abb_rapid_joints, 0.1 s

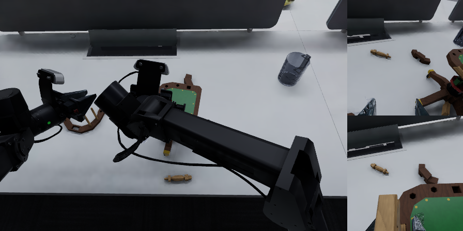R joints 59 123 112 -41 55 51, 409 61 201, 86 -15 -49, -21 -98 -7, 30. L joints 9 80 45 13 47 2, 404 243 195, 74 -61 -28, -55 -79 27, 35. Camera 4 4 707, 54 2 -84, -1 -100 -3
T_ROB_R: MoveAbsJ [58.6,122.9,112.4,-40.9,55.0,50.9], vmax, fine, tool0;
T_ROB_R: g_MoveTo 30.1;
T_ROB_L: MoveAbsJ [8.9,80.1,45.4,12.8,46.8,1.7], vmax, fine, tool0;
T_ROB_L: g_MoveTo 35.2;

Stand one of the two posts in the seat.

T_ROB_R: MoveAbsJ [60.3,122.4,113.5,-44.7,55.8,53.6], vmax, fine, tool0;
T_ROB_R: g_MoveTo 30.7;
T_ROB_L: g_MoveTo 36.0;
